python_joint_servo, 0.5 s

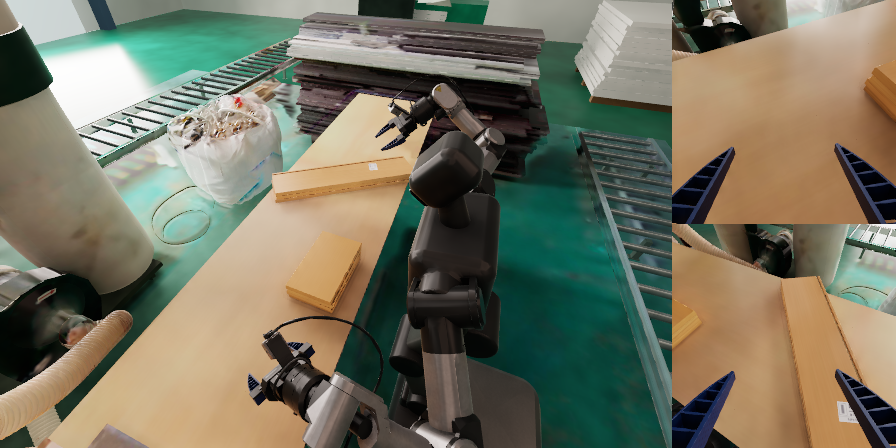R joints 38 -84 -70 -79 52 -83 39, 340 -517 272, 70 39 -60, 49 -87 1, 102. L joints 19 51 55 -122 -87 -76 -64, 343 414 141, 75 -32 -58, -39 -92 0, 102. Camera 67 671 922, 27 -68 -68, -93 -37 0
right.servo_j([0.670, -1.474, -1.227, -1.371, 0.909, -1.449, 0.684])
right.gripper.move(0.102)
left.servo_j([0.324, 0.887, 0.968, -2.137, -1.526, -1.334, -1.117])
left.gripper.move(0.102)

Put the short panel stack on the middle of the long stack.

right.servo_j([0.609, -1.467, -1.118, -1.398, 0.895, -1.417, 0.642])
